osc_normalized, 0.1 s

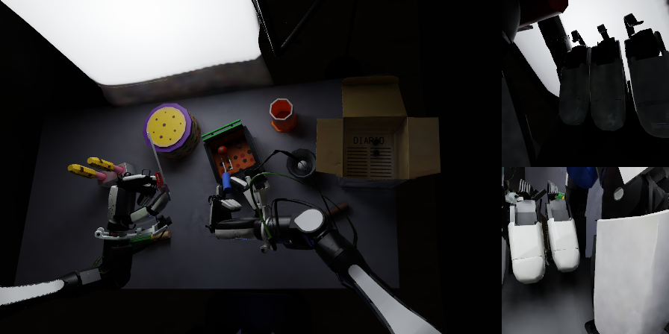R 429 -47 169, 70 29 -65, 47 -87 12, 17, tips 40 92 66, 43 49 71, 22 73 5, 37 71 -9, 48 71 -25. L 421 95 215, 25 -78 57, 94 35 7, 17, tips 44 -92 69, 44 -48 71, 22 -72 11, 34 -72 -3, 47 -70 -18. Camera 312 -245 867, 22 19 -96, 0 -98 -20

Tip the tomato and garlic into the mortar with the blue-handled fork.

[-0.001, -0.002, -0.019, 0.000, 0.000, 0.000, 1.00, 0.000, 0.000, 0.000, 0.000, 0.000, 0.000, 0.000, 0.000, 0.000, 0.000, 0.000, 0.000, 0.000, 0.000, 0.000, 0.000, 0.000, 0.000, 0.000, 0.000, 0.000, 1.00, 0.000, 0.000, 0.000, 0.000, 0.000, 0.000, 0.000, 0.000, 0.000, 0.000, 0.000, 0.000, 0.000, 0.000, 0.000]
